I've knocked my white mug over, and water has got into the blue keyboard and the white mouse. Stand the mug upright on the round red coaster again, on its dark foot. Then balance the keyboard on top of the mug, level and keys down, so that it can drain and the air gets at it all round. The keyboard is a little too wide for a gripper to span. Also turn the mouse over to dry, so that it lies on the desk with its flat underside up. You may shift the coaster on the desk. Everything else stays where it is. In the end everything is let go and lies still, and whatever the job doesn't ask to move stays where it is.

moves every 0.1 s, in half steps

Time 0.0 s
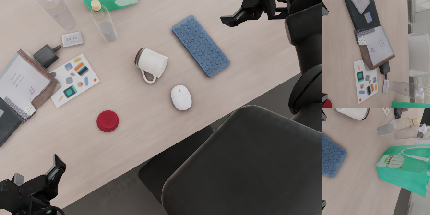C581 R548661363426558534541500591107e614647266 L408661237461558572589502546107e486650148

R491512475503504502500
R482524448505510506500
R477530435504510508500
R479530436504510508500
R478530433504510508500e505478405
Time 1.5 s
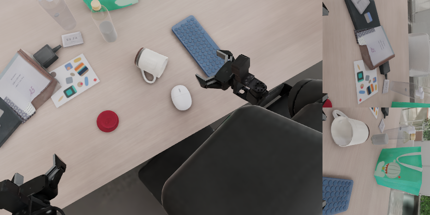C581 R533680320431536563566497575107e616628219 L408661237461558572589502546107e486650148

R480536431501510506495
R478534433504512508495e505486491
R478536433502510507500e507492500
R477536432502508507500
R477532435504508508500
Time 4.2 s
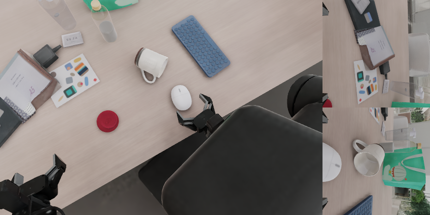C581 R521699291442524578580500560102e618636232 L408661237461558572589502546107e486650148

R476534535494500495500e492530550
R474530530
R476528527
R483522519
R488512516e492518534
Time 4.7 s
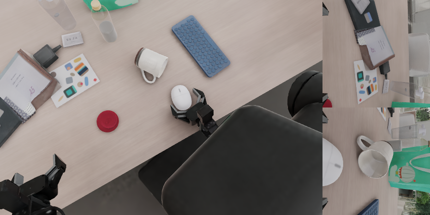C581 R516707298443528577580500559102e614643240 L408661237461558572589502546107e486650148

R494506508500500500460e500510530
R494500501502498501460
R498500499500500500460
R500502500500500500460
R500500500500500500460
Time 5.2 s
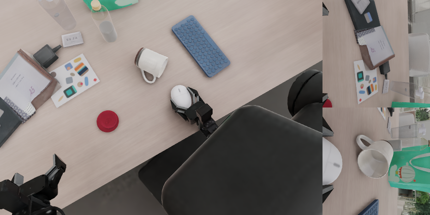C581 R515707299443528577580500560074e614644243 L408661237461558572589502546107e486650148

R500500500500500500460
R500452500
R500404500
R500424500
R500474500
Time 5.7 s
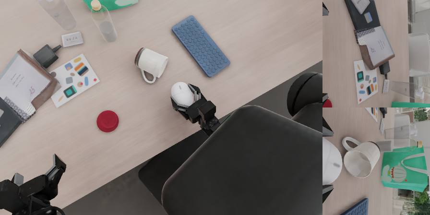C581 R515696299442528577580500560074e620640243 L408661237461558572589502546107e486650148

hold
R502496501
R502496501
R500496503
R499496502
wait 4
R498498473503486502490
R497498445506472505490
R501508430505466504490
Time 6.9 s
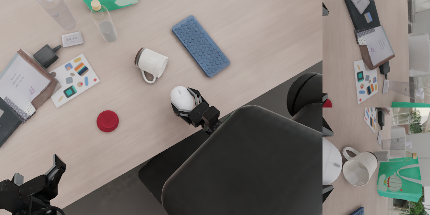C581 R514694292432523570572500570074e622638245 L408661237461558572589502546107e486650148

R501508430504466505490
R501506433505466504490
R501508433505468504490
R502506458503482502490
R501508486537486475490
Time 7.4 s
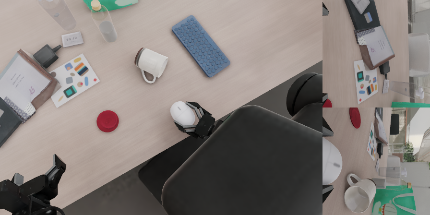C581 R514695278417518553552493585074e626636250 L408661237461558572589502546107e486650148

R500504497575482452490
R504498505586484447490e515480484
R504496505583484448490e510484475
R505498504581486447490
R502498501583484448490
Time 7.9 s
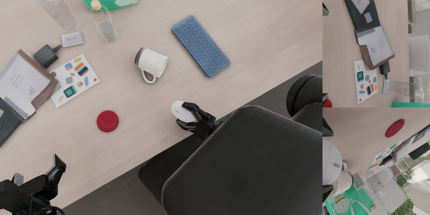C581 R514695279416517552514415551074e628633247 L408661237461558572589502546107e486650148

R500500497583484448490
R500500497583484448490
R500502497581484447490
R501506496583484445490
R501506496584484446490
